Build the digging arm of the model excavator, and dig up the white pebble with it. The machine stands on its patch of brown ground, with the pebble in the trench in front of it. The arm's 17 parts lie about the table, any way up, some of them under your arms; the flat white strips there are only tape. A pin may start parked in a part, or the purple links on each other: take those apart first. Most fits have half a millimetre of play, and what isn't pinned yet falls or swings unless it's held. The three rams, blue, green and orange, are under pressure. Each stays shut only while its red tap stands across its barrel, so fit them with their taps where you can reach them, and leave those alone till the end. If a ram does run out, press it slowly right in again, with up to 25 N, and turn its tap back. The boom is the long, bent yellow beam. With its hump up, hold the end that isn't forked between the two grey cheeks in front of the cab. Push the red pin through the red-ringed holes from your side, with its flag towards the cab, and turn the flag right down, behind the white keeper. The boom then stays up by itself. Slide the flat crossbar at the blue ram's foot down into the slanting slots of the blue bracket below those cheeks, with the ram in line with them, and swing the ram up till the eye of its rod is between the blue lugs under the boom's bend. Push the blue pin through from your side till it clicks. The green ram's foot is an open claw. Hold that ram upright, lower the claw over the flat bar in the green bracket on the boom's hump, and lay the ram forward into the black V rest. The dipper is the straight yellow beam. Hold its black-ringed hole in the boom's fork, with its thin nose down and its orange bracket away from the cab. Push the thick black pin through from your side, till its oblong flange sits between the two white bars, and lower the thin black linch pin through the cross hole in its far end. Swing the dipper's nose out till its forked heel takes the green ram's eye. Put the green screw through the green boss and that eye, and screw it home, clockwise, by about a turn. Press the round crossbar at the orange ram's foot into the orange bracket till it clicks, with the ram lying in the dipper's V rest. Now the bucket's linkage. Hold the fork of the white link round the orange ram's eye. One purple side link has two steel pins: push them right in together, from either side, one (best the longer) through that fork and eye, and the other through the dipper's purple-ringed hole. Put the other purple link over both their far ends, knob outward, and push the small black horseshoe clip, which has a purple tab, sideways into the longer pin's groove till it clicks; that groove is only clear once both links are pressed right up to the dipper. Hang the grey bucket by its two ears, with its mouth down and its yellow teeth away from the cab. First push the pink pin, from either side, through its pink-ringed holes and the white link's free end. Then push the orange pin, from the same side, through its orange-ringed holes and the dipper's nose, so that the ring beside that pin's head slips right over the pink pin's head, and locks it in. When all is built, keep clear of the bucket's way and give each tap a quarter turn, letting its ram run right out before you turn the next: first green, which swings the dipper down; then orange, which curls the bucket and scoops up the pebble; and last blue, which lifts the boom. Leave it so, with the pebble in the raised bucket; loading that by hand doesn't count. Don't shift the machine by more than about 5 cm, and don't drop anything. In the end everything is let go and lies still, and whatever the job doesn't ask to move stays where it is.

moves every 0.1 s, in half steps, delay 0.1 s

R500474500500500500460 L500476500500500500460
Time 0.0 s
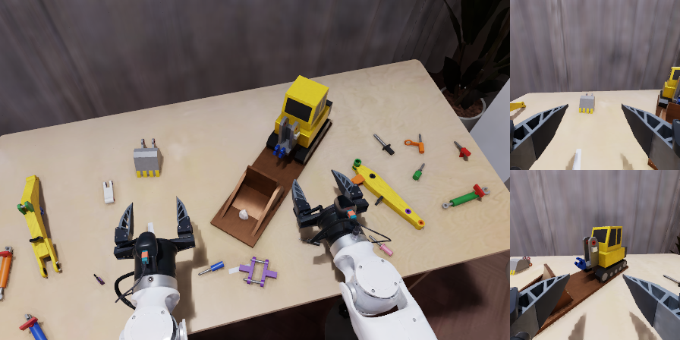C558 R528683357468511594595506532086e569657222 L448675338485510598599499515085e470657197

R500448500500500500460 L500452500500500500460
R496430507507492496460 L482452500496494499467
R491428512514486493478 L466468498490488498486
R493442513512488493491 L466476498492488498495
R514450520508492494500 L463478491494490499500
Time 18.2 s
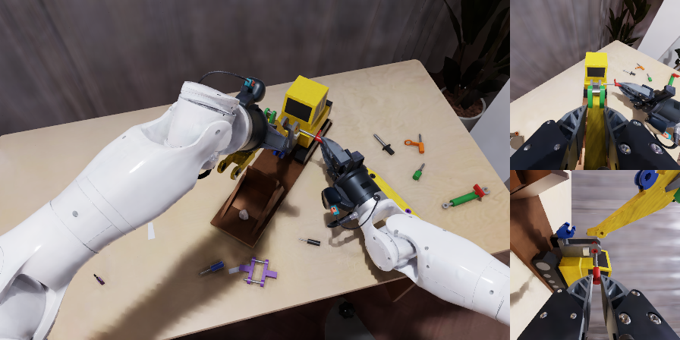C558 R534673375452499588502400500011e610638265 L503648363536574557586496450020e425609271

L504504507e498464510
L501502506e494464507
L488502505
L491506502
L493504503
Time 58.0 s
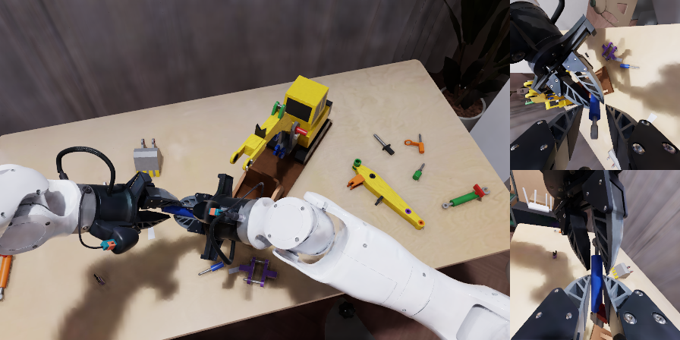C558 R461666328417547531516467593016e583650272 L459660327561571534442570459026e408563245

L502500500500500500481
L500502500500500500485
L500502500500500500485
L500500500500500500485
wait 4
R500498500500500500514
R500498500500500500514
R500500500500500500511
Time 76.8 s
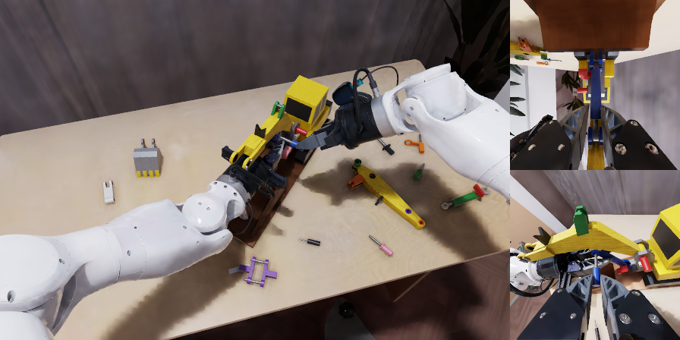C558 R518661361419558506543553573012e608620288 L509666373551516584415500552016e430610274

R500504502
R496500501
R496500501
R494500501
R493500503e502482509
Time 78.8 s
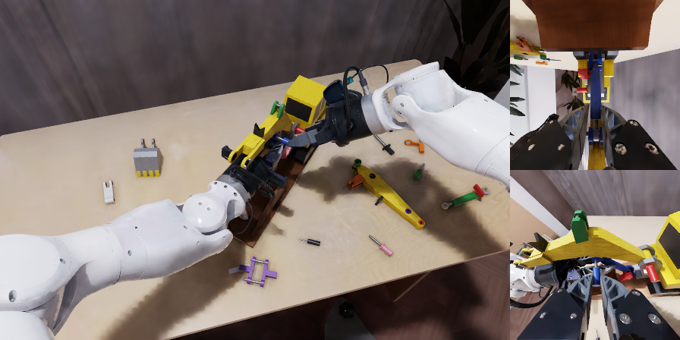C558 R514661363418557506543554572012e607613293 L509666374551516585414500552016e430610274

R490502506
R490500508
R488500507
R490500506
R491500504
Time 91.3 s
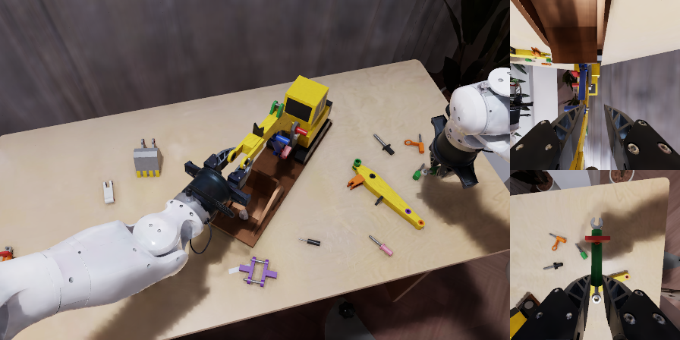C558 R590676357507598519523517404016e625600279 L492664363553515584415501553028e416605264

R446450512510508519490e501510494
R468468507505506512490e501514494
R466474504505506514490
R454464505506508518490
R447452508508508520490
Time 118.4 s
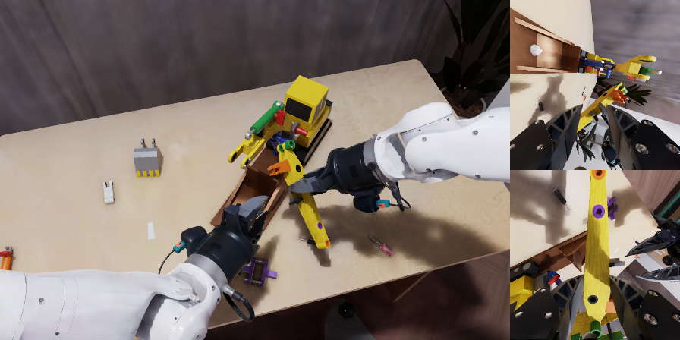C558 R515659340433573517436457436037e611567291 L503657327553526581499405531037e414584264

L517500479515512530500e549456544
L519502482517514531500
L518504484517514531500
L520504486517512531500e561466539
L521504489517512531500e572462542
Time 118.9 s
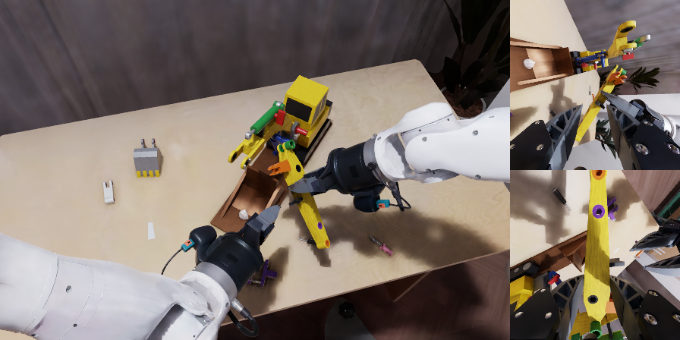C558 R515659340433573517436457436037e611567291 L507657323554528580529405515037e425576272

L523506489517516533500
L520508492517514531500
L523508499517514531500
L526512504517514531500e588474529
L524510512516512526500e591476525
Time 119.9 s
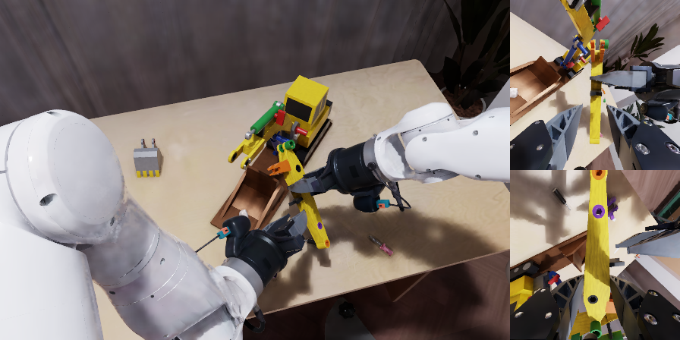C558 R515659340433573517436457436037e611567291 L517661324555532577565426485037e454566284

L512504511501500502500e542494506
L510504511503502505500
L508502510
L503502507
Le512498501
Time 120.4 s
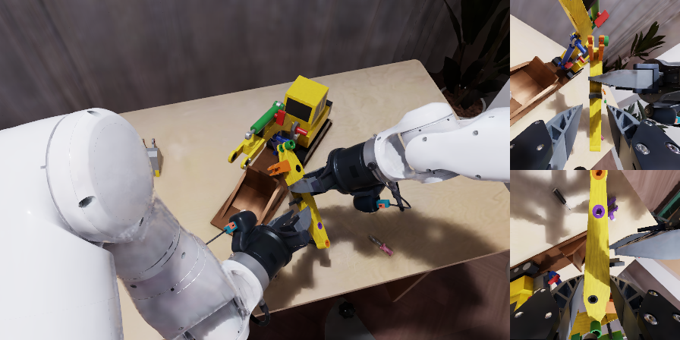C558 R515659340433573517436457436037e611567291 L519662327555532577566427484037e460566284

Le512498501
hold
hold
hold
L509506512
L517510523501500502500
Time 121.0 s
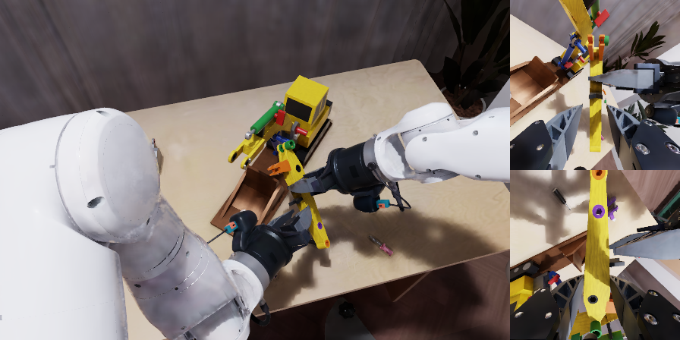C558 R515659340433573517436457436037e611567291 L519662327555532577566427484037e462566285

L513508515
L513506513e529500501
L513508515e531500501
L513504513
L507504512
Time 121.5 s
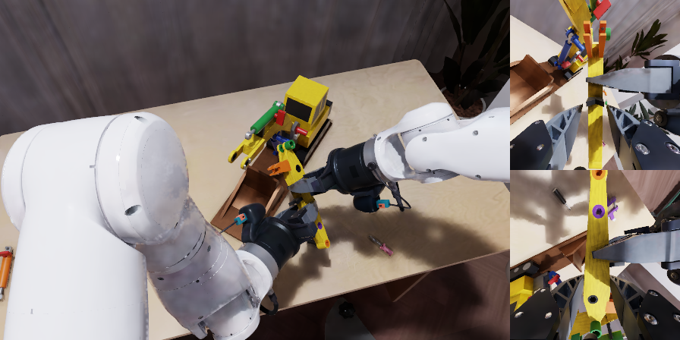C558 R515659340433573517436457436037e611567291 L522664331555532577567427483037e467567285

L504506507
L506506508
L508506508
L510506511
L507504506
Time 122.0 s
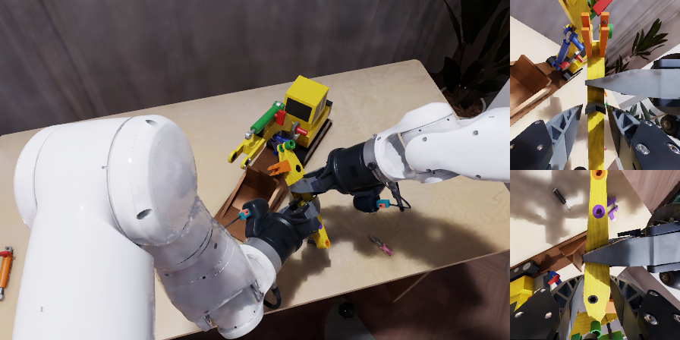C558 R515659340433573517436457436037e611567291 L524665334555532577567428483037e469567286

L503502503
Le511498498
L502502499500500500463e511498498
L502500499500502500463
L500500500500500500478
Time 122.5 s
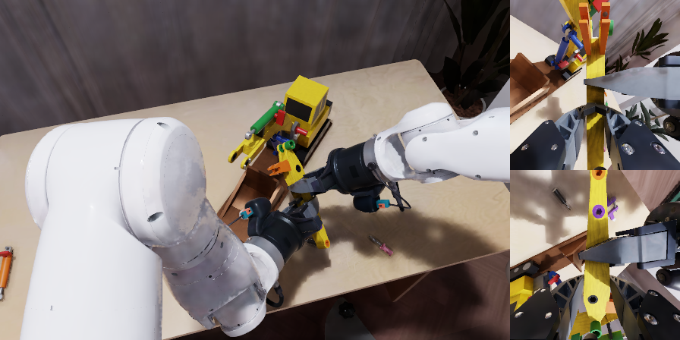C558 R515659340433573517436457436037e611567291 L524666335555532577567427483021e471568286

L500500500500500502481
L500500500500500502481
L500500500500500500481
hold
hold
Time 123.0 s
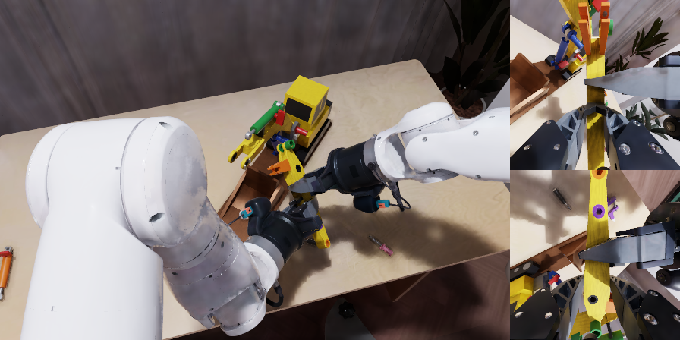C558 R515659340433573517436456436037e612567291 L524666335555533577567428483020e471567286

hold
hold
R500500500500500500514
R500500500500500500514
R500500500500500500511
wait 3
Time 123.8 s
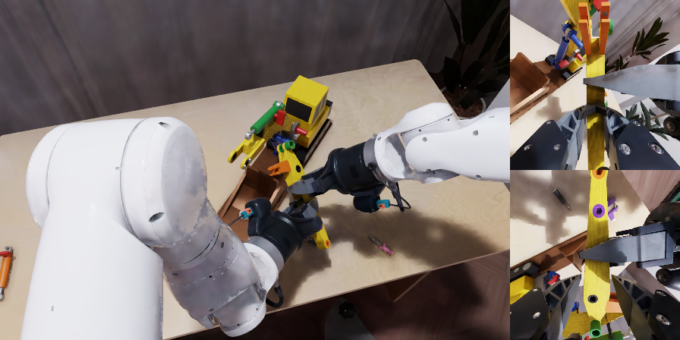C558 R515659340433573517436456436049e613567290 L524666334555533577567427483020e471567286

hold
R511486496
R524474493
R526472496
R521476497
R511486498
R502494500
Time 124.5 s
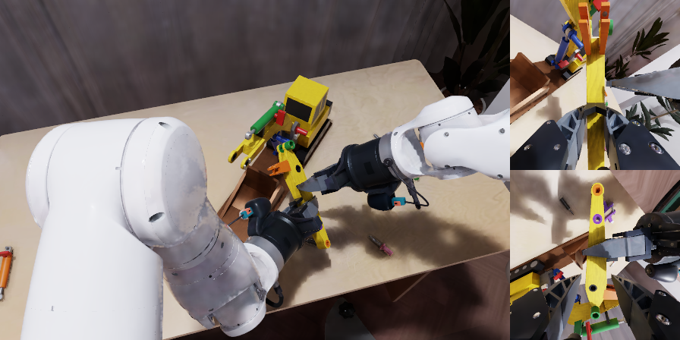C558 R520654339434573517436457436049e617566286 L524666334555533577567427483020e471567286

hold
hold
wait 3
R498504501500500500481
R495506503500500500481
R506492508495510505490
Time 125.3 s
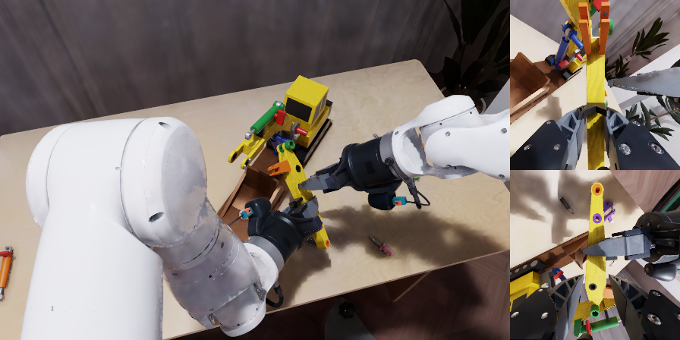C558 R520654339433573517436457436036e617567285 L524666334555533577567427483020e471568286

R519476515491520510500
R524474520489526514500 L500498500496498493490
R522476522486528515500 L498498500491494486490
R522482522484530515500 L498500500489492479490
R521486523484530517500 L499502498486490474490
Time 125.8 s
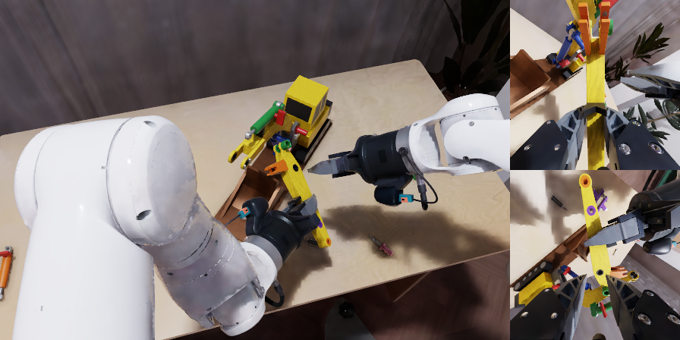C558 R524649343430567524430443456031e622570280 L524665335555532577562422488020e467568286

R523490524484530517500 L496500499482488471490
R525492526484530515500 L497500497481486469490
R525494526482530514500 L497500497481486469490
R527496527482530514500 L499500496481488469490e467518498
R528500527484530515500e514528483 L497500495481488469490
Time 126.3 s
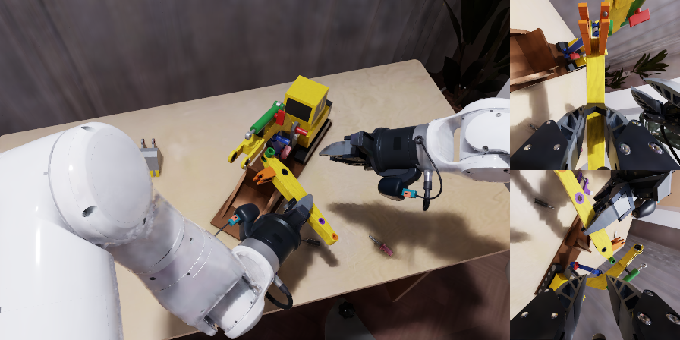C558 R530647349429562533432428486031e627575275 L523665335555529578539408507020e457573286

R528502527482530514500e514526485 L497500495481488469490
R529504525482528514500 L497500495481486469490
R528506527482528514500 L499500496481486469490
R531510526480530514500 L497500493481488467490
R533510524483530512500 L495498495481490467490
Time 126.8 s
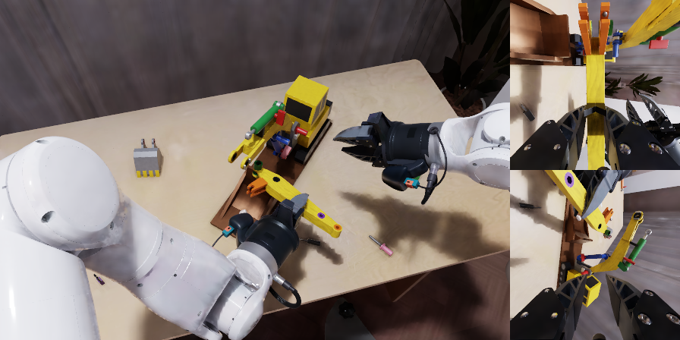C558 R537648355430558541443420517031e629580271 L522665334553527580510404526020e448579285

R533512524483530512500 L493500494481490467490
R533516524480530514500 L493498494481488467490
R536518523480530514500 L493500494481488467490
R538520523481528512500 L493498494481490467490
R538520523481528512500 L491498494481490467490
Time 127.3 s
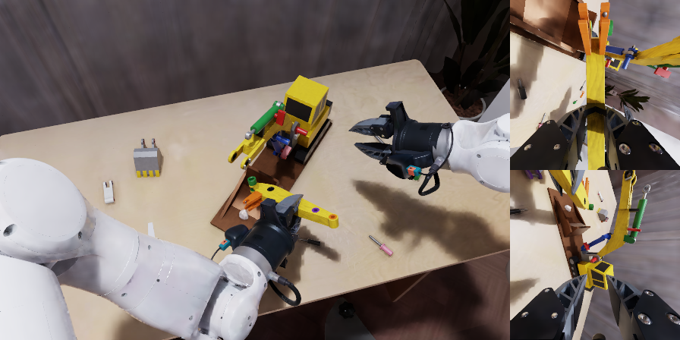C558 R545651361435558550462419545031e631582270 L519664334553524581478411541020e439584282

R538522521481530512500 L493498494481490467490
R537524519480530514500 L494500492481492467490
R539526519480530514500 L491498494481492467490
R539526519481530512500 L491498494481490467490
R537528517481528512500e500512500 L492498492483490467490
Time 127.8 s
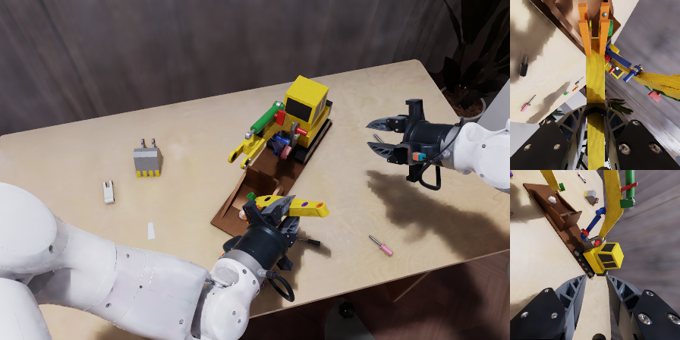C558 R555657366442560556488426567031e631583270 L516663333553521582449430550020e431589279

R538530515483528512500e500512502 L492498492481492467490
R540532515480530514500 L491498494481492467490
R538534513480528514500 L491496494484492465490
R538534513481528512500 L492498492482494465490
R538534511481530512500 L489498493481494467490
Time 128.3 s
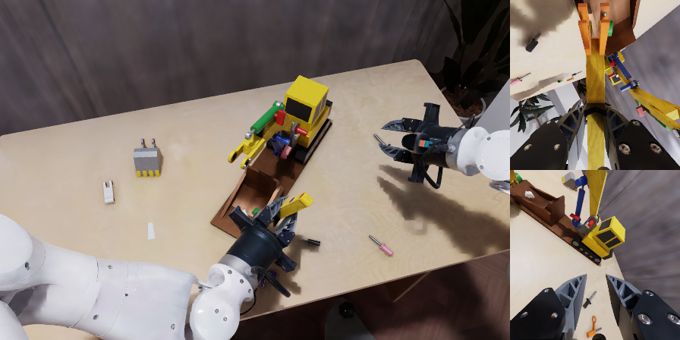C558 R564664370449563559517440578031e630584271 L513662332552518583427458554020e425594274

R534534512481528512500 L489496493483494467490e472524473
R535536510481528512500 L490496491484494465490e472526471
R534536512483528512500 L487496493482492465490
R533538510482528514500 L489496493484494465490
R533538510482528514500 L489494493484494465490
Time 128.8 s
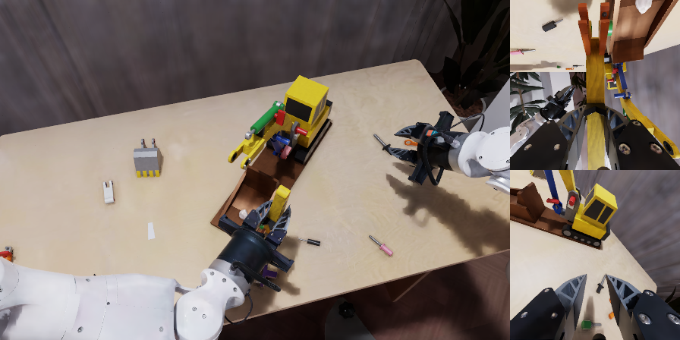C558 R573673373456567560546459579031e628584274 L510661331552515584416492553020e419599268

R529536509483526512500 L489496493485494468490
R522532509488522509500 L493494494488496473490
R519526508490518508500e496512509 L495498495489498479490
R510514502493508504500e500510502 L499496496495500488490e485516478
R510512502495508503500 L499496496496500489490e485520476
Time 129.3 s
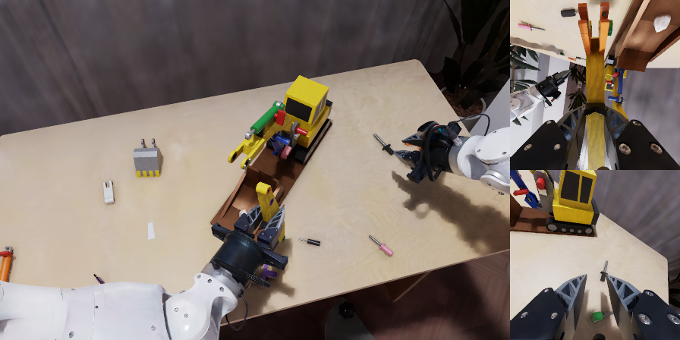C558 R578680375461570560564474572031e626586278 L507661330552512585415517549020e415602263

R511514505495510505500 L497496495495498486490
R509516504495510505500 L497496497495498488490
R507512506495508505500 L499496496495500488490
R507512504495508505500 L501496496495500486490e489518477
R507512506495510503500 L499496496495498488490e488522474
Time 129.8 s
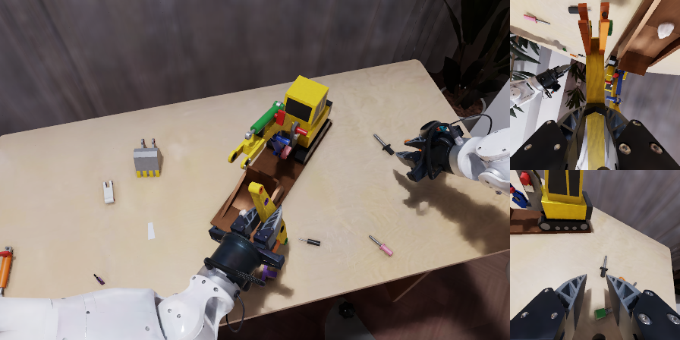C558 R581684376463571560572482567031e625587280 L506660330552511585417529548020e412605259

R505510503498506501500 L497498497496498491490
R502504500 L502496499
L504496499
L502496500
hold
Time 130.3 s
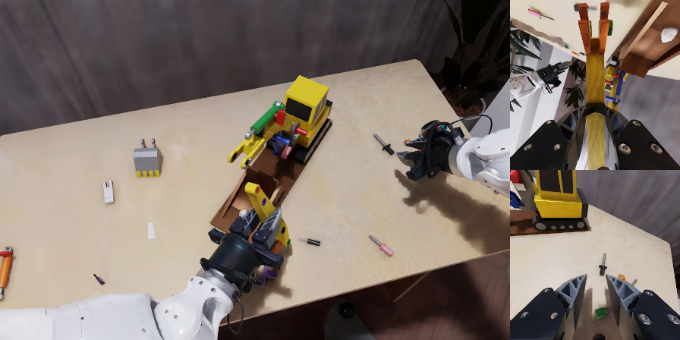C558 R581685376464572560574483565031e625587281 L505660330552510585418533546020e411607256

hold
L502498499
L502498499
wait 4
R508518508492512508500 L494496499493498486490
R517536514486526515500 L486496497486496472490
R518540519489526514500 L483496494485496468490
R514536520491522512500 L483496494485496466490e482528453
R505532522494514507500 L483496494484496465490e482532446
R497532522497508503500 L479500495484496465490
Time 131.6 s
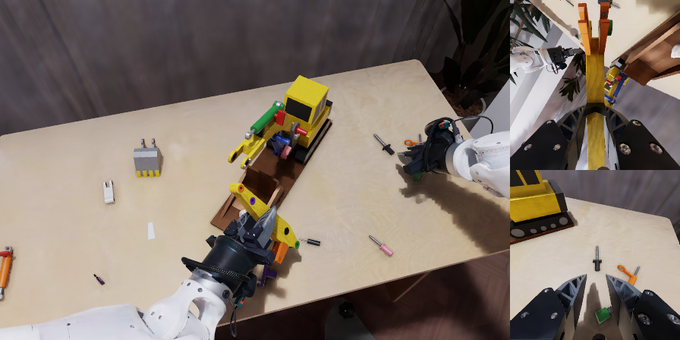C558 R585693380467573560586498550031e621590286 L502659328552507585429559539020e408610249

R495518513 L481496495485498466490
R497506503 L478498497483496467490
R500500502 L478498497483496467490
L481496493485498466490e492520457
L481498493485500466490e494518457
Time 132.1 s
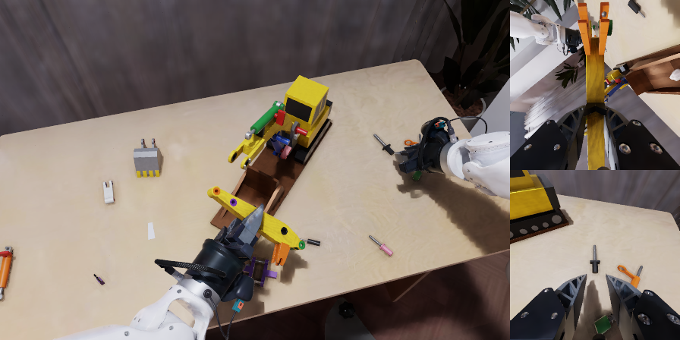C558 R585696382468573560588499548031e618592289 L497658327552503586452583527020e405614240

L477502494484498465490
L478500497483498467490
L481498495485500468490
L479498495485500466490
L479500495485500466490
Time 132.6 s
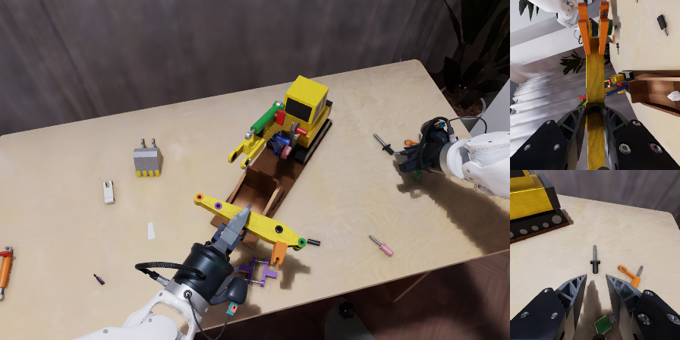C558 R585696382468573560588499548031e618592289 L492657326552498585482597513020e404616232

L478500497485500468490
L478500497483500467490
L478498497485500466490
L481498495485502466490
L481502495485502468490
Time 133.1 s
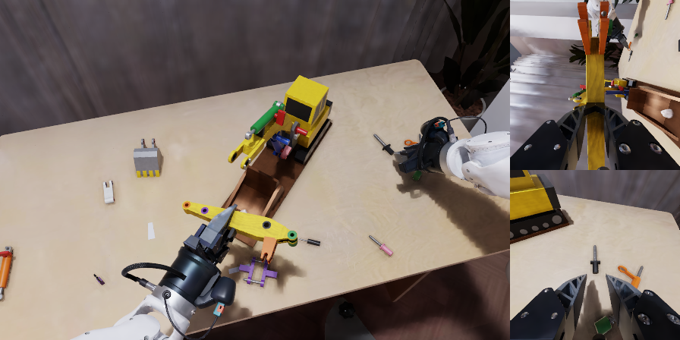C558 R585696383468573560588499548031e618592289 L487656324551494586514599499020e403616228

L478500497485502468490
L480500497485504466490
L480500499485504466490
L480502499485504468490
L482500498485504468490
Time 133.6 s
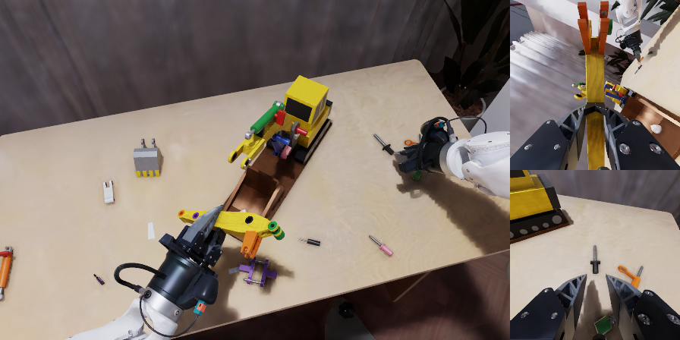C558 R585696383468573560588499548031e618592289 L482656324552489585545588484020e402616225

L484500500485504466490
L484502500485504466490e503508488
L485502503485504468490e502510490
L487504501485506468490
L489504504485506466490
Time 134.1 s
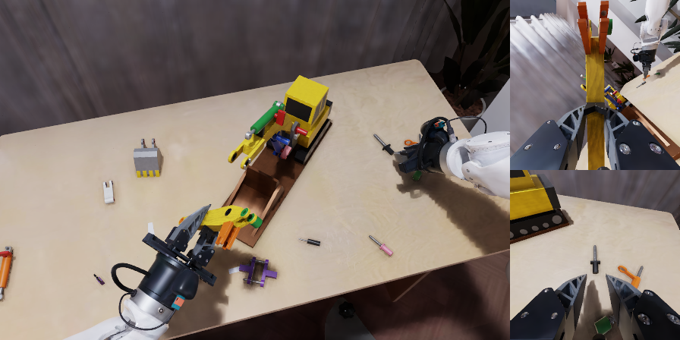C558 R585696383468573560588499548031e618592289 L478656324551485585569566470020e403617224

L492506506485506466490
L500504508487508466490
L502506511487508468490
L507508516485508468490
L512508519485510466490
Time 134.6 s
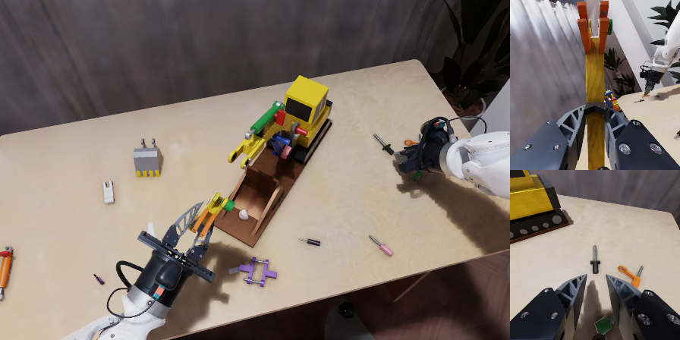C558 R585696383468573560588499548031e618592289 L476657326550480584583537459020e404619226

L521510523487510466490
L526512529487510468490
L532512530489510475490
L530508528494506482490e523532516
L528508521495506486490e521532507
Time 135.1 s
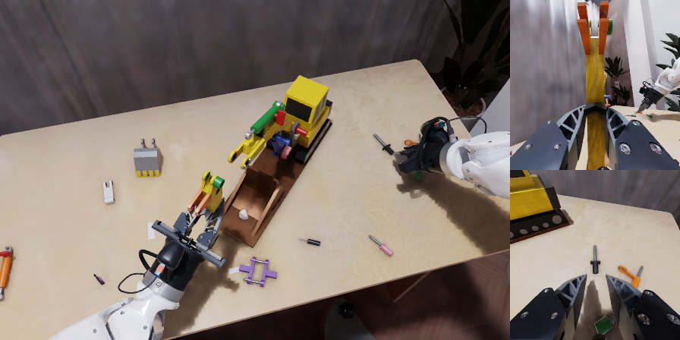C558 R585696383468573560588499548031e618592289 L481659333551475583586508450020e408624233

L515506514496504489490
L511502513497502493490
L513500513
L514498511
L512500511e514520495
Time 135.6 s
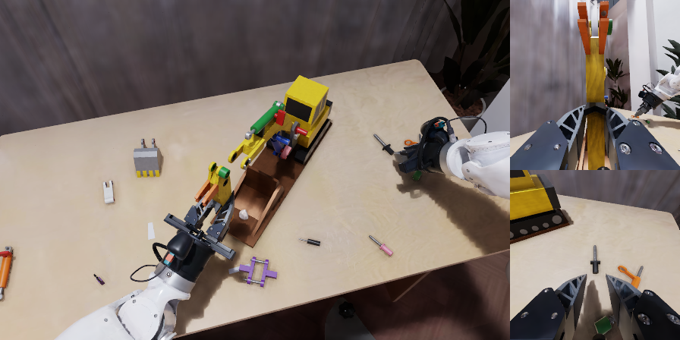C558 R585696383468573560588499548031e618592289 L485661337551475582585501448020e412629235

L511500513501502496490e514522493
L509500512
L508500508
L507498504
L504498501
